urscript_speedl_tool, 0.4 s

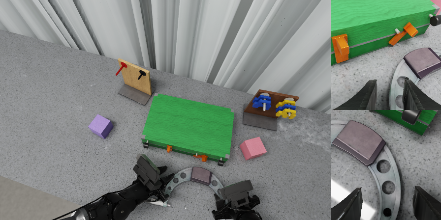R 196 746 66, -17 82 55, 95 -1 31, 54. L 6 736 134, 71 53 47, 66 -23 -72, 30. Camera 807, 0 89 45, 100 0 0

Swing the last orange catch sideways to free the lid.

speedl(in_tool([0.001, 0.001, 0.000, 0.00, 0.00, 0.00]), a=5) # right
rq_move(115) # right
speedl(in_tool([0.027, -0.032, 0.048, 0.38, 0.15, 0.23]), a=5) # left
rq_move(178) # left
